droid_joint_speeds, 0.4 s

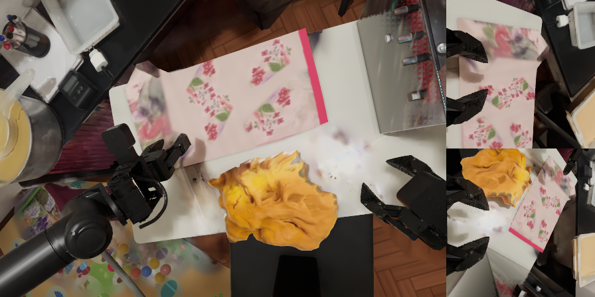R joints 15 -67 18 -148 -63 56 -21, 249 -156 255, 36 37 -86, 72 -69 1, 56. L joints 0 73 -50 -119 96 1 47, 325 306 144, 48 3 -88, 24 -96 10, 56. Camera 302 -14 884, 0 24 -97, -1 -97 -24

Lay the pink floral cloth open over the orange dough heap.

[-0.17, 0.35, 0.19, 0.15, 0.01, 0.18, -0.23, 0.42, 0.07, 0.07, -0.01, 0.03, -0.02, -0.09, -0.07, 0.41]
